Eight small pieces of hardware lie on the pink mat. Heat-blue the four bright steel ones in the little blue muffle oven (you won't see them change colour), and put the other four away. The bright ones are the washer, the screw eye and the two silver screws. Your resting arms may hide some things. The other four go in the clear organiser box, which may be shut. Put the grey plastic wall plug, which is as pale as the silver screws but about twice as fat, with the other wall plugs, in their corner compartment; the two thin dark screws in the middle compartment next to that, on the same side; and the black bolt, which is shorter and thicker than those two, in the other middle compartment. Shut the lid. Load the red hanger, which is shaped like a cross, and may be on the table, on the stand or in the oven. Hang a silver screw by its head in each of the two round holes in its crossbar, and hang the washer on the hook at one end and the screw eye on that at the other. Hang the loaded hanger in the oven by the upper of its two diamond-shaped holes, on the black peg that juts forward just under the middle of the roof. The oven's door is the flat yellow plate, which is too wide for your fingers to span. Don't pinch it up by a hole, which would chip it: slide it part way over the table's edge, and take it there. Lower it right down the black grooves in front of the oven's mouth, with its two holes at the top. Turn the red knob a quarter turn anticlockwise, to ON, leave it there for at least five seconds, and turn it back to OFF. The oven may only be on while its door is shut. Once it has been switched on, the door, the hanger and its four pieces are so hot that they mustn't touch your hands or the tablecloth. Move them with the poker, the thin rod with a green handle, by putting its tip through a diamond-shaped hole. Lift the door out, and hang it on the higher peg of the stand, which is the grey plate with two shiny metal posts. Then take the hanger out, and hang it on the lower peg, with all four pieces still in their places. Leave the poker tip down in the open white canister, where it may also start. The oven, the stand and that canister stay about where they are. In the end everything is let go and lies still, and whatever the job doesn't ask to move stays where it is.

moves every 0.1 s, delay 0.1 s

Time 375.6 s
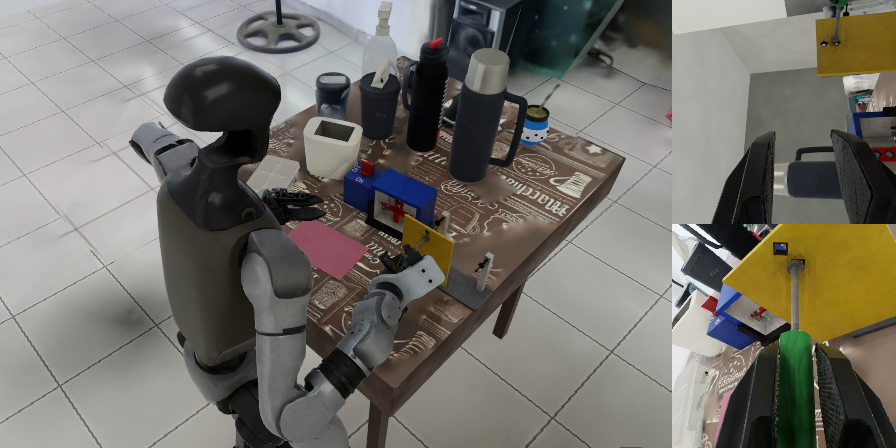C545 R529688419535528589555571456016e484681344 L494679440597485482517598511029e415665470

R503501505
R502501503
hold
hold
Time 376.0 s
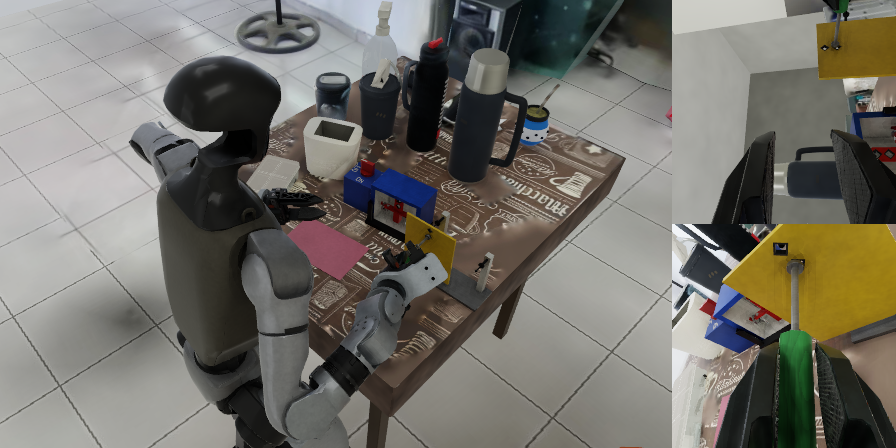C545 R530688420535528589555571456016e486682345 L494679440597485482517598511029e415665470

hold
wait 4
R500500501
R501500502
R502501503
